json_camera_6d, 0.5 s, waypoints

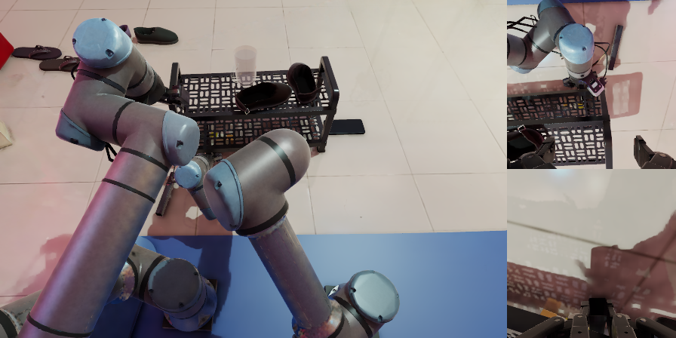R -171 -44 1193, 6 -21 98, -96 24 11, 22. L -223 -159 773, 3 10 99, -100 -3 3, 87. Camera 985, 0 -56 -83
{"right": {"position": [-0.171, -0.044, 1.193], "rotation": [0.259, 0.948, 0.186, -0.964, 0.241, 0.113], "gripper": 0.022}, "left": {"position": [-0.223, -0.159, 0.773], "rotation": [-0.028, 0.995, -0.096, -0.999, -0.026, 0.028], "gripper": 0.087}}

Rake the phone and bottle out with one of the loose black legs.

{"right": {"position": [-0.183, -0.033, 1.185], "rotation": [0.054, 0.989, 0.137, -0.963, 0.015, 0.268], "gripper": 0.000}, "left": {"position": [-0.223, -0.159, 0.773], "rotation": [-0.028, 0.995, -0.096, -0.999, -0.026, 0.028], "gripper": 0.088}}
